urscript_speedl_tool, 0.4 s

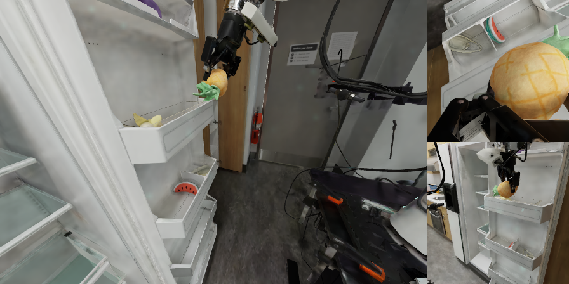R 2 27 473, -39 92 -1, -65 -28 -70, 73. Camera 521, -1 45 89, 100 3 0

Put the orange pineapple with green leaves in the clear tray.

speedl(in_tool([-0.122, 0.030, 0.009, -0.16, -0.11, 0.03]), a=5)
rq_move(159)
